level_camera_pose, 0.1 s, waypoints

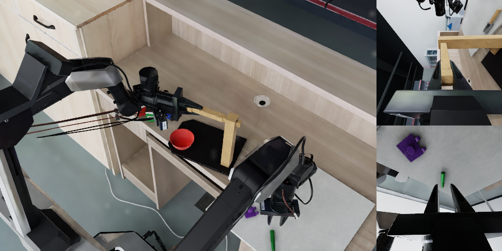R 249 999 506, -1 99 -14, 100 0 -8, 27. L 33 852 808, 94 -1 -35, 0 100 0, 18. Camera 1073, 0 75 66, 100 0 0
R562750377499599486600500492027 L508713452594499465500600500018

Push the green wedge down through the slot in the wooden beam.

L510713451594500465500600499000
